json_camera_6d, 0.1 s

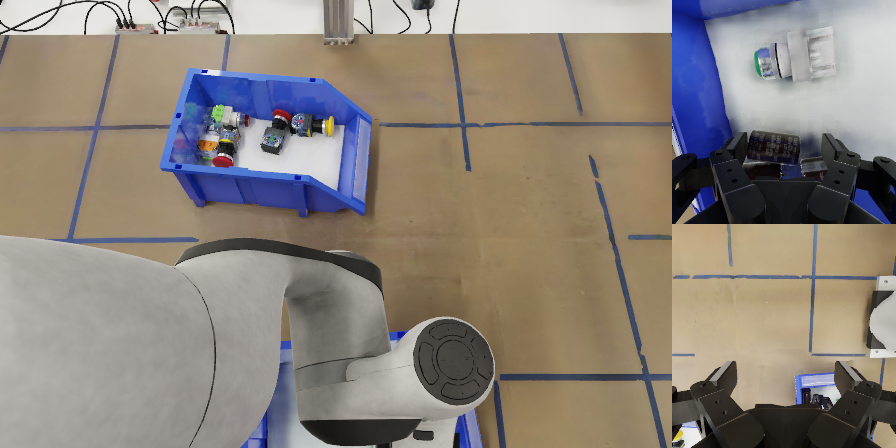R 374 5 443, 0 42 91, 1 91 -42, 85. L 95 240 694, -1 39 92, -100 -8 3, 66. Camera 794, 0 -40 -92
{"right": {"position": [0.374, 0.005, 0.443], "rotation": [1.000, -0.009, 0.000, 0.008, 0.906, -0.424], "gripper": 0.085}, "left": {"position": [0.095, 0.240, 0.694], "rotation": [-0.083, 0.917, -0.391, -0.997, -0.078, 0.028], "gripper": 0.066}}

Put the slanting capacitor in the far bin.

{"right": {"position": [0.374, 0.005, 0.443], "rotation": [1.000, -0.009, 0.000, 0.008, 0.906, -0.424], "gripper": 0.085}, "left": {"position": [0.105, 0.241, 0.705], "rotation": [-0.062, 0.916, -0.396, -0.998, -0.059, 0.021], "gripper": 0.062}}
